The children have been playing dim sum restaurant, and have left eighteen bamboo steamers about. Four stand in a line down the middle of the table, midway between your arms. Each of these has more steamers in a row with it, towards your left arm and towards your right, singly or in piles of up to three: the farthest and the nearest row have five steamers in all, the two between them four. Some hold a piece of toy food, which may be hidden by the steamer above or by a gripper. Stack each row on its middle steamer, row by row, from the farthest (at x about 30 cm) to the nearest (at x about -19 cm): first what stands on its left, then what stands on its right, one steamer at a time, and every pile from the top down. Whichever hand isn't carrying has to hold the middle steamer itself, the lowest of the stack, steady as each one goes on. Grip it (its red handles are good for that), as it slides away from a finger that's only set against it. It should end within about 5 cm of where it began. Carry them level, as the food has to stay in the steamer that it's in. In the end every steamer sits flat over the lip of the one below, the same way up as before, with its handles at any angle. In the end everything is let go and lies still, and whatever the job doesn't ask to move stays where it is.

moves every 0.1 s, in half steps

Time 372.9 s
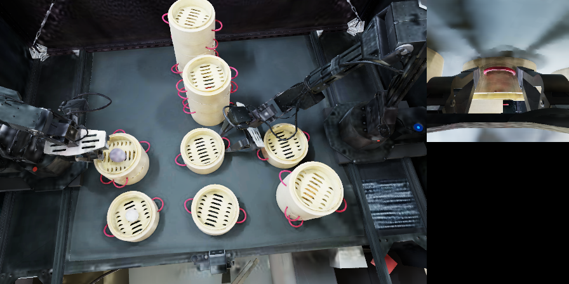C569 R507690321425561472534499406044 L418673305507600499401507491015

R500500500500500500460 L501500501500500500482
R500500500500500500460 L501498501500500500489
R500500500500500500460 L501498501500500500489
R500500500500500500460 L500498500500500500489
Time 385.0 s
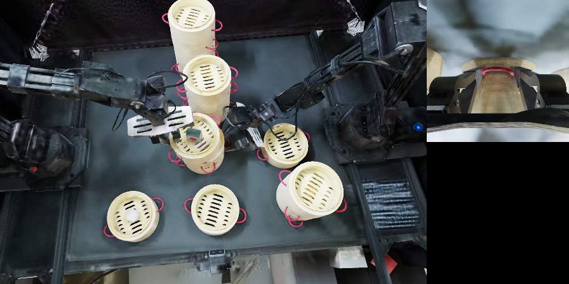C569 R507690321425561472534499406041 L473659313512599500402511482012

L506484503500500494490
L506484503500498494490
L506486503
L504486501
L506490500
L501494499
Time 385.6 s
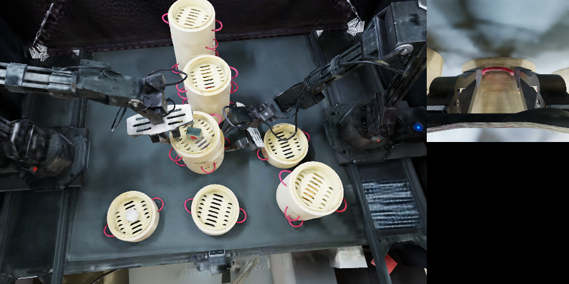C569 R507690321425561472534499406041 L473658313513599500403513481012

L501496499
hold
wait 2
L504506504
L507514507500500503490
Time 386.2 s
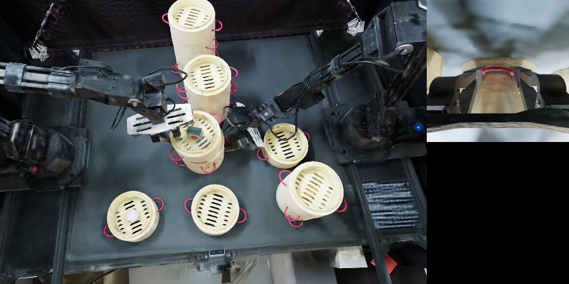C569 R507690321425561472534499406041 L473658313514599500403514481012

L508518506
L507524502500500508490
L507522502498502510490
L507520502500502511490
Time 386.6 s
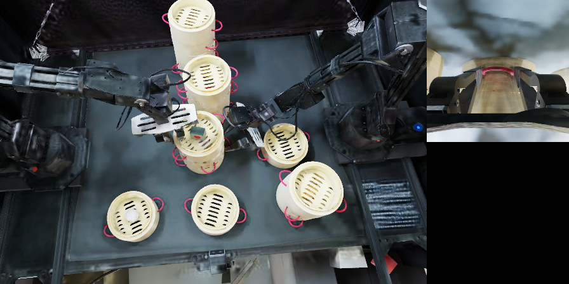C569 R507690321425561472534499406041 L475659313512599500403512481012

L503518500500502511490
L500516500500500511490
L497514500498500510490
L497512500498502507490
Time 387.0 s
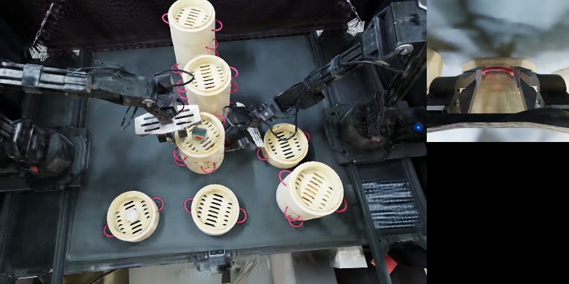C569 R507690321425561472534499406041 L476660313509600500402508481012

L499512501
L497510500
L497512500
L499508501
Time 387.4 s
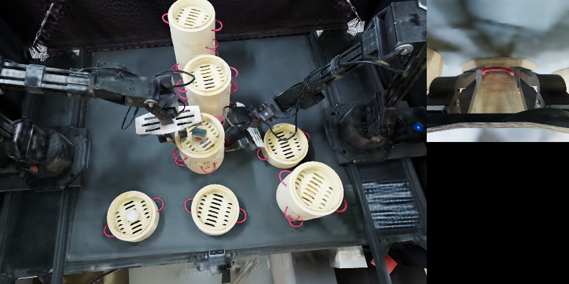C569 R507690321425561472534499406041 L476661314507600499402507481012

L499506499
L500504500
L497504500
hold
hold
L497504500
L497504500
L497504500
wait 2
L497502500501500501521
L499500499501500501521
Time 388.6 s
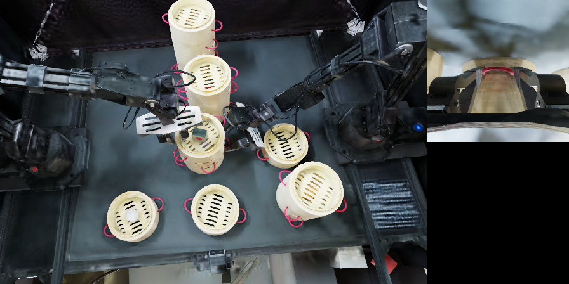C569 R507690321425561472534499406041 L476661314507600499402507481016

L500500500500500500516
hold
L500494497
L500496500
L500496500
L500496500
L499496499
L500496500
hold
L500494500
L500496500
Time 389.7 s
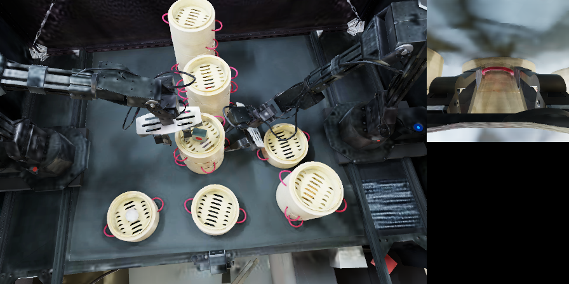C569 R507690321425561472534499406041 L476661314506600499402506482031

hold
hold
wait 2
R501498501500500500514 L500486500500500500507
R501498501500500500510 L500474500500500500507
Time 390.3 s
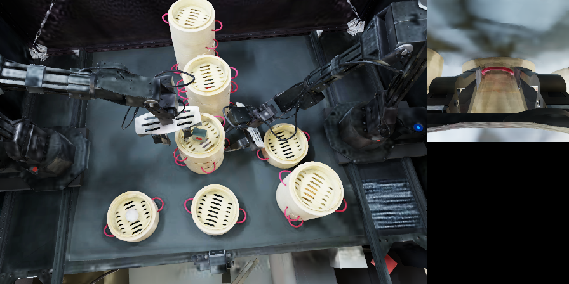C569 R507690320425561472535499406046 L475661314506600499402506482036

R510490504500500500507 L503454500
R517480509 L506438500
R539476512503510492500 L501444496513506496500
R559476518506522480500 L497454491526510495500
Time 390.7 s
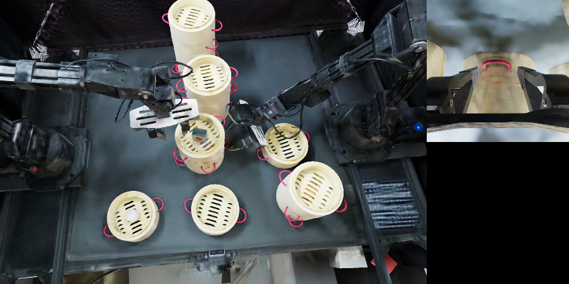C569 R509687321426561473533499406050 L474653314506600501402506482038

R575472520506538475500 L495472480541522491500
R582466516506546472500 L492484472551530487500
R587462516500556475500 L486504469560538484500
R592458520502562479500 L484516471564542483500
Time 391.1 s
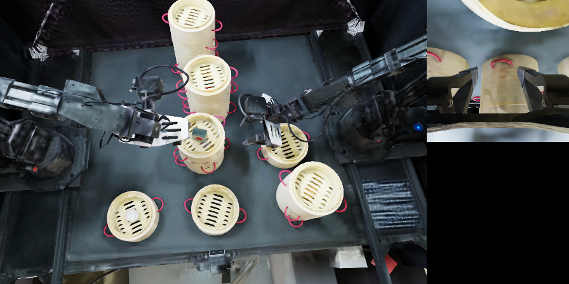C569 R524679324432573497500496400050 L472651310517593531401517503038

R596460519488574481500 L485524473567552480500
R599464516479582481500 L486530474568558479500
R604476510468588478500 L488538473564562477500
R610488502461592474500 L489542472560566478500
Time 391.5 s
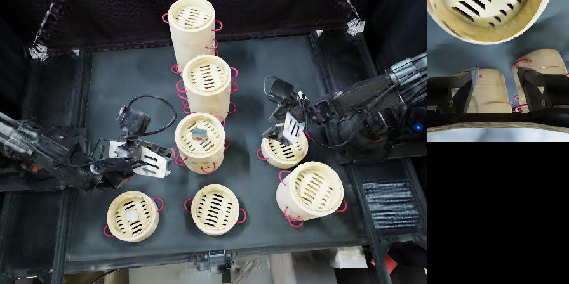C569 R540671324445582516449483416050 L468657305543572554412521542038

R610502491458590468500 L492548477553568483500
R605508482455588462500 L492554480548568487500
R597516473457586458500 L497560486541564491500
R591522470457584455500 L499566490537558495500
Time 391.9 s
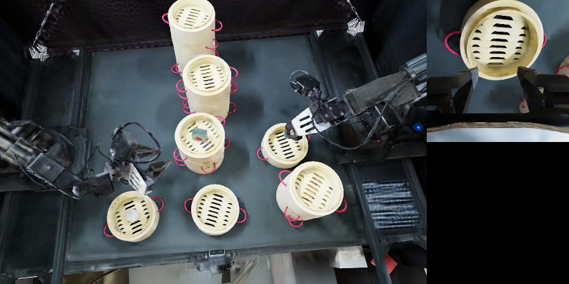C569 R555671321470594515413479456050 L467664303567555550433516573038

R575526472463578458500 L503572500530550502500
R563528476468574458500 L504574507524544507500
R536520485482546473500 L507570516518534510500
R516510496493520484500 L507568521513526510500
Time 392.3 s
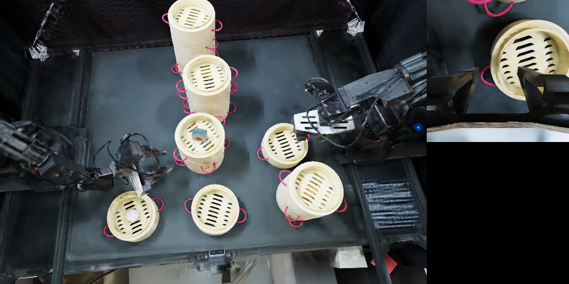C569 R565675316495600502400495499050 L468674303579549537455506589038

R506504500499506493500 L508560520508518509500
R503504503 L507554519507514510500
R501502504 L503536511507508507500
R500502506 L497522508506504506500
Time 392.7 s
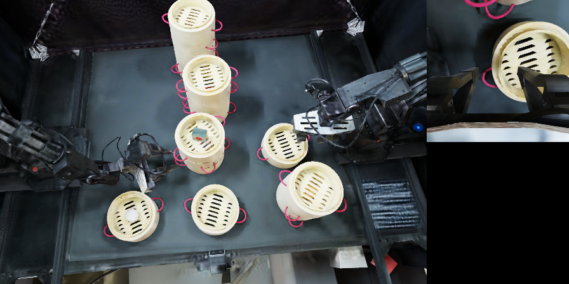C569 R566675315497600501400497501050 L470682306580551531463502593038

R500502506 L496514504
L496512504
L494512506
L494512506
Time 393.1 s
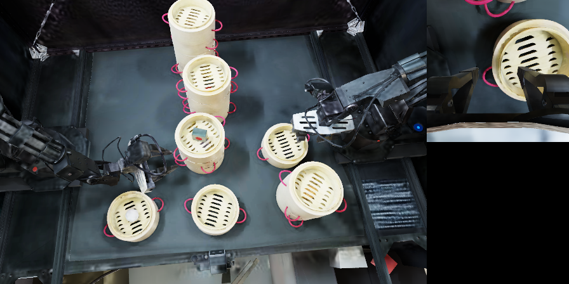C569 R566676316498600501400498502050 L470682306580551531463502593038

L496510504
L499504504
L499502501
hold
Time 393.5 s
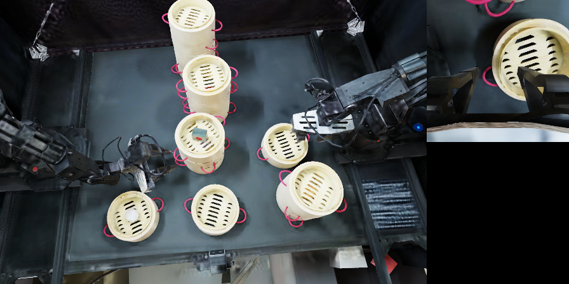C569 R566676316498600502400498502050 L469683307580552532463500593038

hold
hold
R501508499500500500482 L503504500500500500524
R499516499500500500482 L506506503500500500524
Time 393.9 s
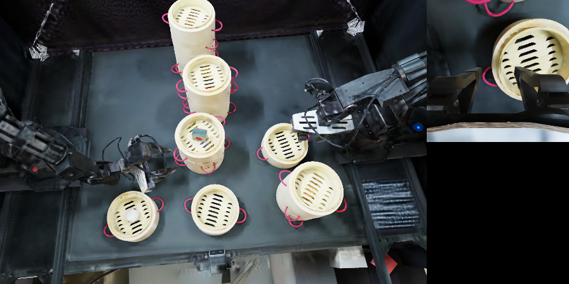C569 R565676316497600502400497501038 L469684307579552532463500593054

R500530500500500500490 L517512506499500499513
R506540500 L525518509
R508542500 L532516510
R510540502 L535514511
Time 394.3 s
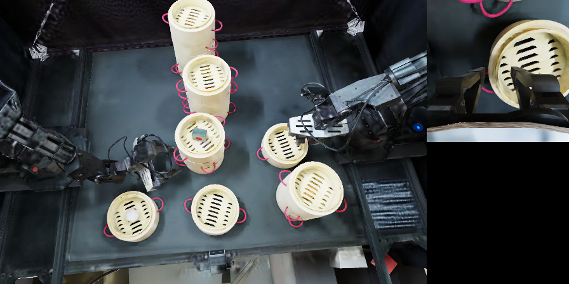C569 R564681316497600502400497501032 L472688309579552532463500593060

R508528503 L527506505
R510516502 L517498500
R508508500 L510496496
R510506502 L510494496
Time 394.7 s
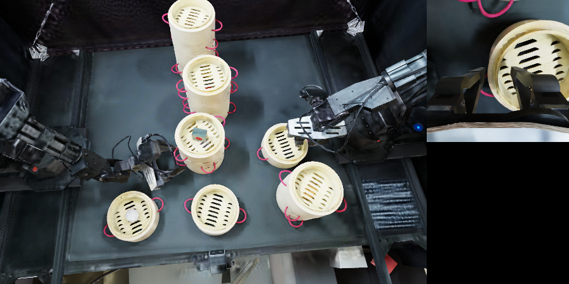C569 R564683316497600502400497501032 L474689309579552532463500593060

R510506502 L510494496
R510506502 L509494497
R508504500 L506496497
R506504500 L504496499
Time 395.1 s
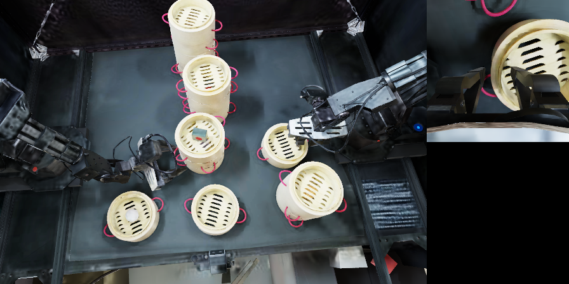C569 R565684316498600502400498502032 L474688309580552532463500593060

hold
hold
hold
hold
R499500499500500500468 L500500500500500500460
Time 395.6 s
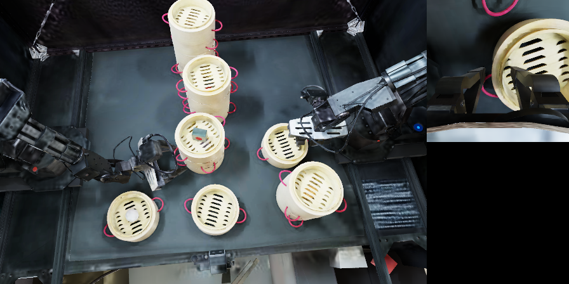C569 R566684316498600502400498502032 L475688309580552531463501593060

R500500500500500500468 L500500500500500500460
R499500499500500500482 L501498501500500500460
R499500499500500500488 L500500500500500500460
R499498499500500500488 L501498501500500500460
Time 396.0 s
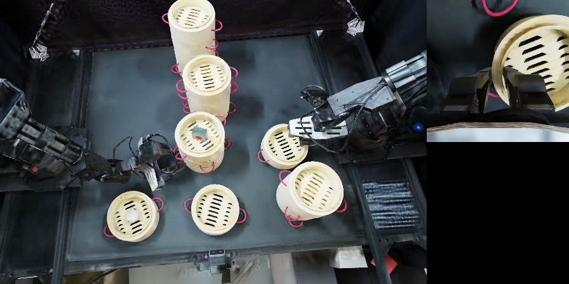C569 R566684316498600502400498502012 L475688309580552531463501593042

R499496499500500500488 L500500500500500500460
R500488500
R500480500
R482452498
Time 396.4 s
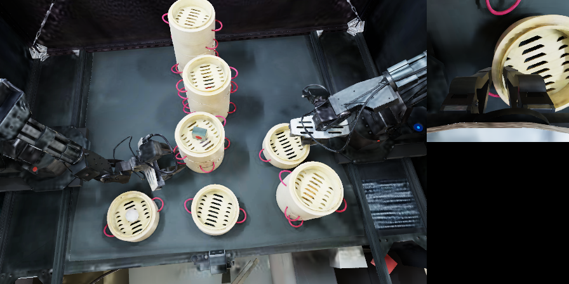C569 R566682316499600502400499502012 L475688309580552531463501593042

R463426499499502504490
R442402500
R431386503499506504490
R418376504
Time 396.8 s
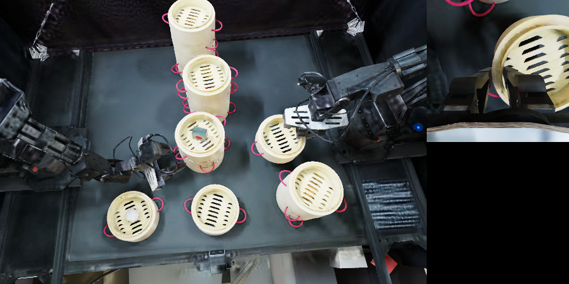C569 R557666316498600502400498503012 L475688309580552531463501593042

R408370503
R400378502500500503490
R391384502500498503490
R381404501499494501490
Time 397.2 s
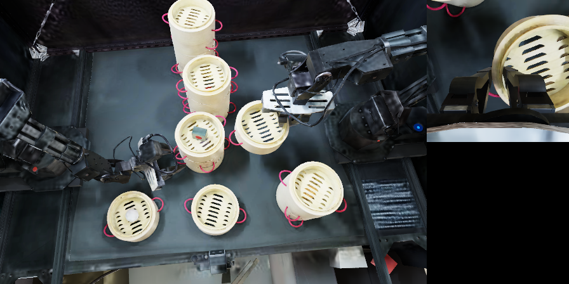C569 R540647316499600502400499502012 L475688309580552531463501593042

R376420501500492503490
R374448499500490503490
R377468499499490504490
R388492499498490507490
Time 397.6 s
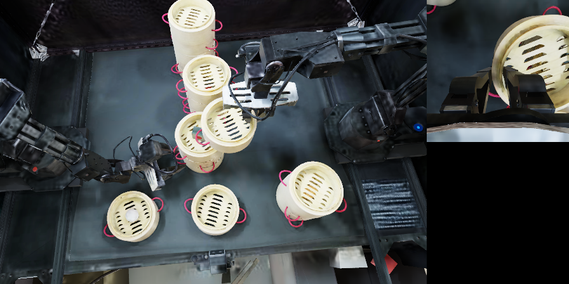C569 R519641315500600502400500496012 L475688309580552531463501593042

R397504500498490513490
R424516499498494516490
R446520499498498518490
R469504502498500516490
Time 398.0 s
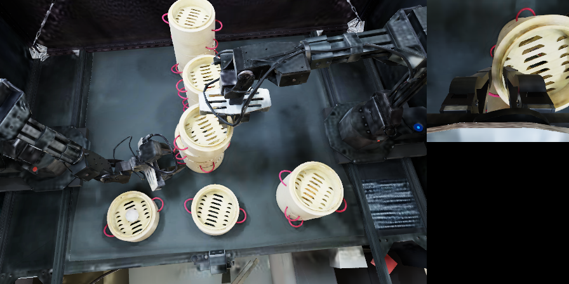C569 R507646314494600501400494493012 L475688309580552531463501593042

R487496504498500510490
R497490506
R499488504
R497486506
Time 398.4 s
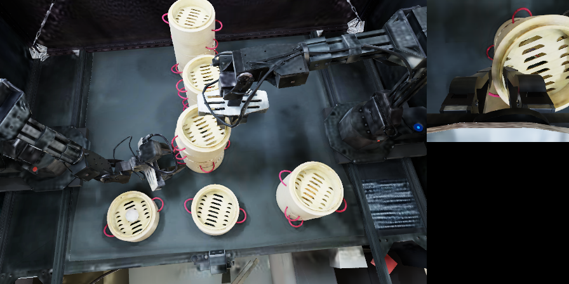C569 R506647314492600501401492493012 L475688309580552531463501593042

R499486504
R499484504
R499484501
R500488500
